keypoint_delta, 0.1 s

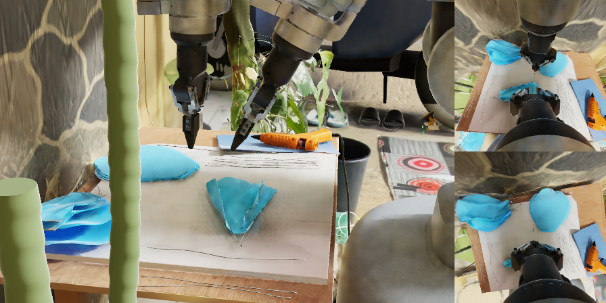R -61 355 1025, -3 100 1, 34 0 94, 1. L 15 345 1003, -47 88 6, 13 0 99, 25. Camera 439, 0 34 94, 100 0 0

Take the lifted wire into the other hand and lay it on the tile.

R500500500501500504498500496 L502507500500500494501500505
